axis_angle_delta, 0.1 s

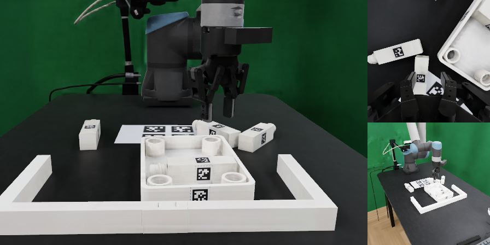R 380 71 67, -1 0 -100, 54 -84 0, 48. Camera 1030 -74 232, -96 12 -27, 12 99 1

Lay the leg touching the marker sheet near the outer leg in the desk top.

position: -2.3 0.7 -0.4; rotation: 0.00 -0.01 -1.00 5.0; gripper: 4.8
